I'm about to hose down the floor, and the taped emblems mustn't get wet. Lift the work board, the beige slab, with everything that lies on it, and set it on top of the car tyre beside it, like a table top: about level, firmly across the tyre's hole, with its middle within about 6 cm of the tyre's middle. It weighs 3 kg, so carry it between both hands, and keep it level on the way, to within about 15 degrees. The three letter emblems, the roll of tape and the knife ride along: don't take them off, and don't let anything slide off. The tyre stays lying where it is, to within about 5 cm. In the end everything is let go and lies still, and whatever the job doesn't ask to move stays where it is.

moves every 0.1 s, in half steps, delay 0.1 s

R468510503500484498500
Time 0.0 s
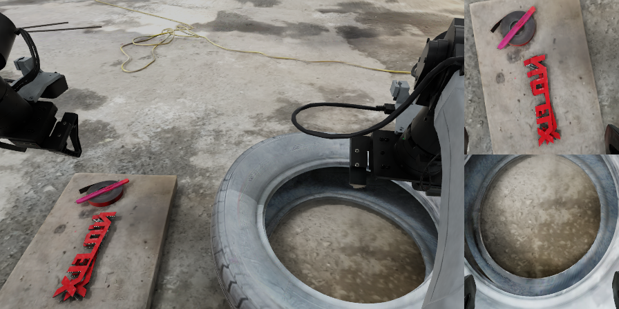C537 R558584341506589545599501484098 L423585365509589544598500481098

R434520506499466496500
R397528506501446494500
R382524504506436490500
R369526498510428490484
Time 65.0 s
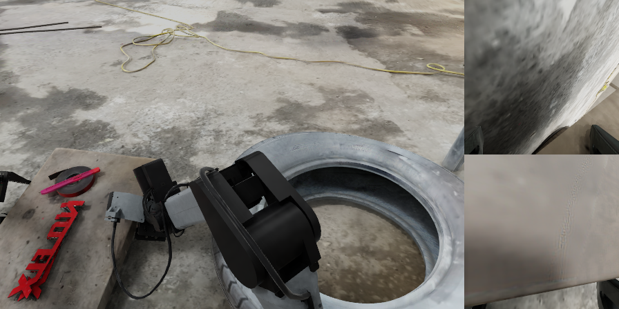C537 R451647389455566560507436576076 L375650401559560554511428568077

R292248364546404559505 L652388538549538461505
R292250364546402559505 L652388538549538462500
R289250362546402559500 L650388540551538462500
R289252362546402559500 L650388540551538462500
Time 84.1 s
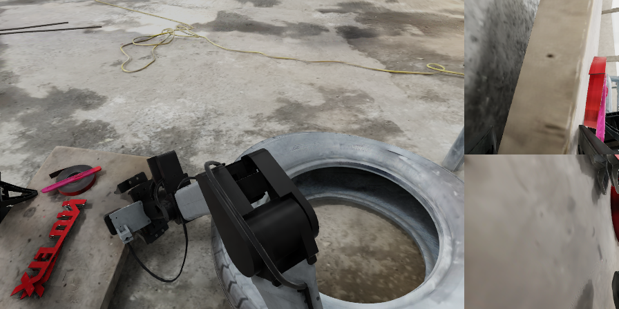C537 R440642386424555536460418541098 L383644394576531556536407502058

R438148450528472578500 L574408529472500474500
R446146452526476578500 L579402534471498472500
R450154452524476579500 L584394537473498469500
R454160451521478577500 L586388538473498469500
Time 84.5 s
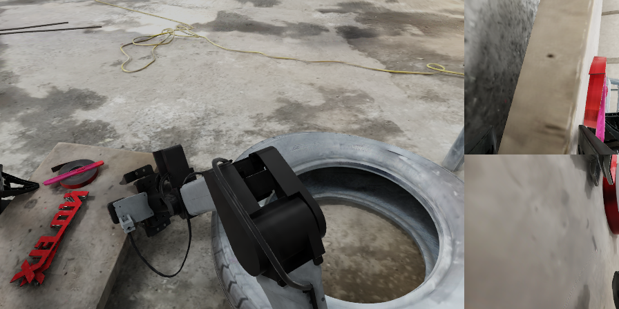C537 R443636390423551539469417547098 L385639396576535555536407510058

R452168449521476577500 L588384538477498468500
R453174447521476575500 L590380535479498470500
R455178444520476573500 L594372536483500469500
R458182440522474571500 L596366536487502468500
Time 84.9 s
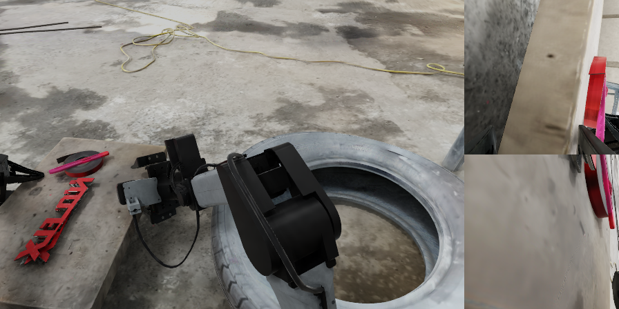C537 R448631393423547544479417552098 L387635398576539553535408517058

R457184438523474569500 L598362536493502469500
R457192434525472566500 L600360533497502468500
R456200432525472564500 L601356531501502467500
R453206428526472562500 L601356529505504466500
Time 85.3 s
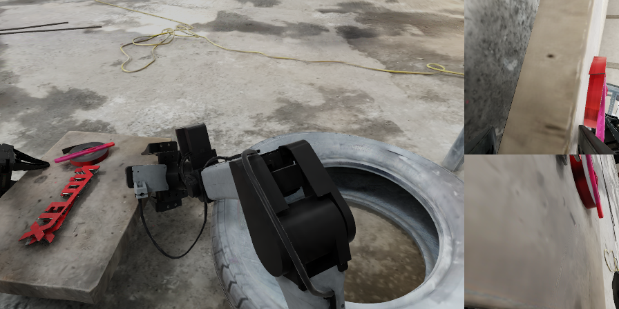C537 R453623397424543548489418556098 L391629401576541551534409522058

R453214424528470559500 L603356528507504466500
R448220421527468557500 L600360525509506467500
R445224420529468555500 L599362523509506465500
R437230418529466555500 L593368520509506465500
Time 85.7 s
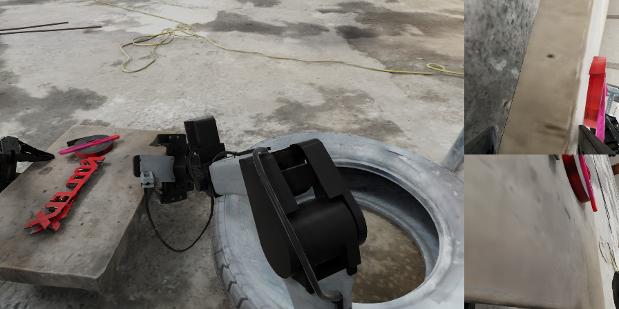C537 R457620398424541551494418557098 L394626403576541550534409523058

R432236415530464553500 L588372517511504467500
R430238413530464553500 L584374518511504467500
R428240414532462552500 L584376516511506467500
R427242412532462552500 L583378512509506465500
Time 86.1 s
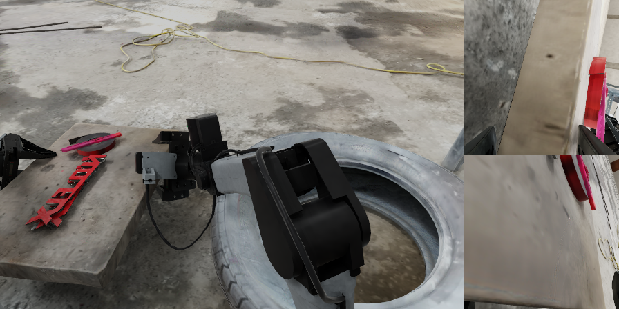C537 R458619399425541552495418558098 L395625403576541550535409523058

R427242412532462552500 L583378514511504465500
R428244414532462550500 L583380514511504465500
R428244414532462550500 L583380514511504465500
R426244414532462550500 L583380512511504465500
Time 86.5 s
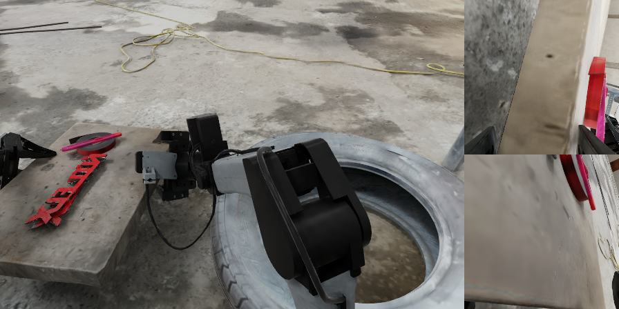C537 R458618399425541552496419558098 L395624404576542550535409523058

R426244414532462550500 L583380512509504465500
R433238412530462553500 L593368514509506465500
R444232412528464553500 L604354516509508465500
R461220415528468553500 L623336520511510465500
R476210417529470555500 L638320523513514464500
R488206419530472553500 L654308521515516464500
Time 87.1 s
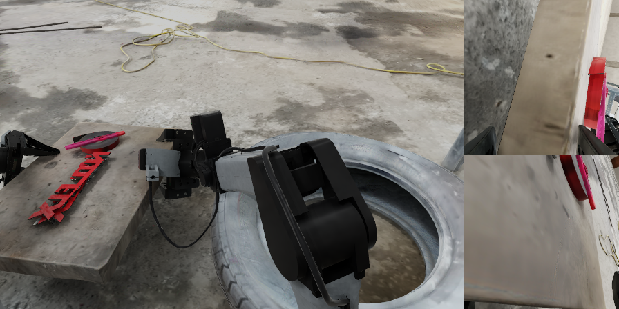C537 R461617399426541553498420559098 L398622405576543549536410523058

R494208419530474553500 L663306515515518464500
R504218415532474550500 L674308507514522462500
R507228412531474548500 L680312497509526459500
R513244409528472545500 L690324487507528457506
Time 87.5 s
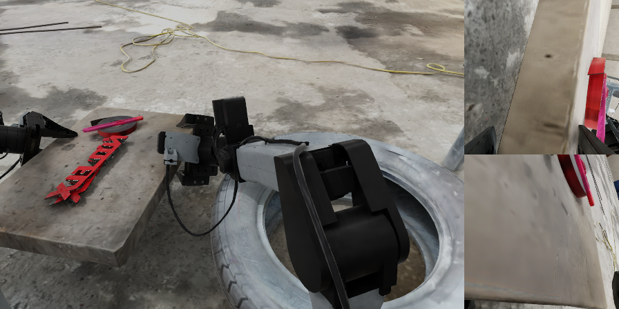C537 R475607400430540559504420560098 L411612409578543545538410520058

R517256408530472544500 L694330477505530456500
R518270408530472543500 L697332466502532454500
R516282406528470541500 L695336455499534451500
R513294409528470541500 L692340449499536449500
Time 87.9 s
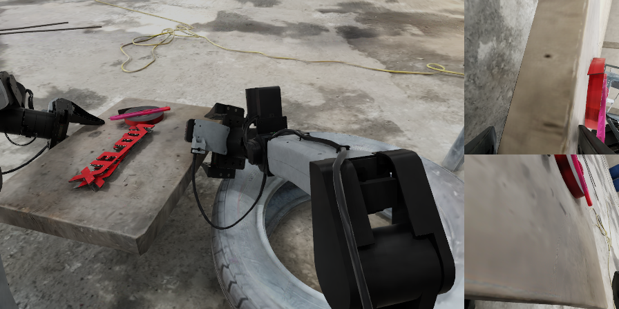C537 R488601398433540563510421560098 L426607412581543539539410518058

R509308410527470539500 L688338444499538449500
R499318412527470537500 L680348444497540448500
R494328415526470535500 L674356445495540448500
R481334422528468533500 L661368452494538446500
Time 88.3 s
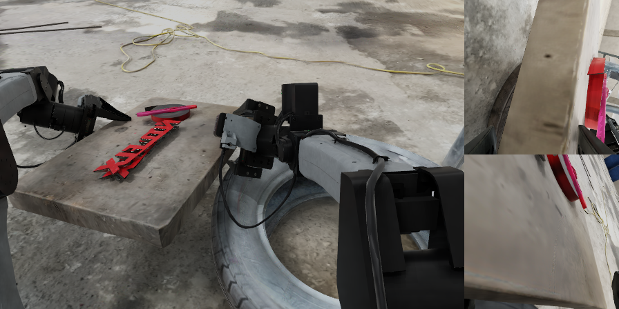C537 R502597394435538566516422561098 L441606412585543532538410520058

R474340428529468530500 L654380458492538446500
R456344430529466530500 L634382456492536446500
R440346431529464530500 L617382456495534448500
R430346436529464528500 L605382456497530448500
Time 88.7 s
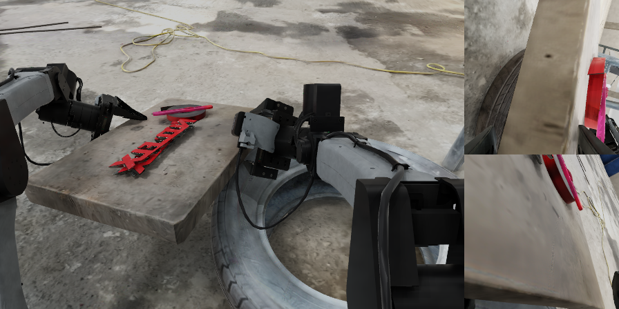C537 R509596393437537568519423560098 L449606412586543527538410522058

R426346436529462528500 L603376457499530449500
R426346436529462528500 L603376455499530449500
R426346436529462528500 L603376455497530449500
R427346438529464528500 L603376455497530449500
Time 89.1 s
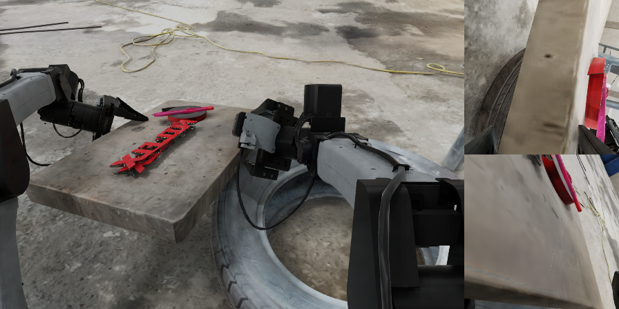C537 R509596393437537568519423560098 L449606413586543527538410521058

R427346438529464528500 L603374455499530449500
R427346438529464528500 L603374455498530447500
R427346438529464528500 L603374455498530447500
R441348439529466528500 L611370455503532448500
R452352441528470526500 L620366457507534449500
R465354436528472526500 L635364454505538448509
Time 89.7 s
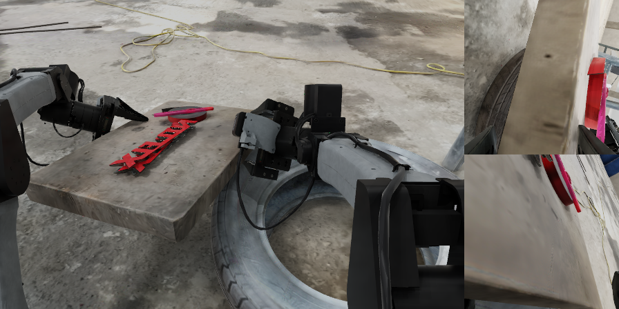C537 R510596393437537568519423560098 L450606413586543527538410521058

R473354434528474526500 L644364449501540449500
R481356433526474527500 L654364445498542447514
R483360434526474525500 L657364443497544448500
R487370431524476523500 L660362438494546446493
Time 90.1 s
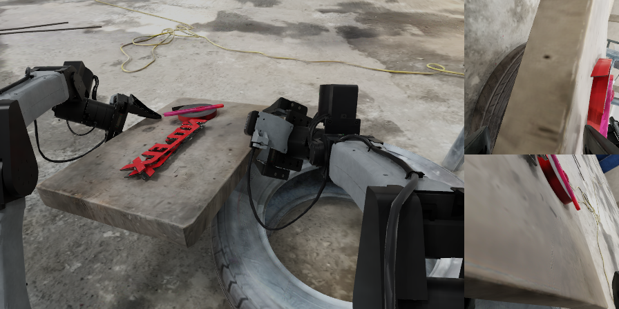C537 R517593391439535571522421558098 L459607413587545522541411519074

R489386433521478522500 L656352439498544445486
R489384433523478521500 L657360432491542451486
R489382433525478521500 L660364426487542452491
R485382434527476519500 L659364422489544451492
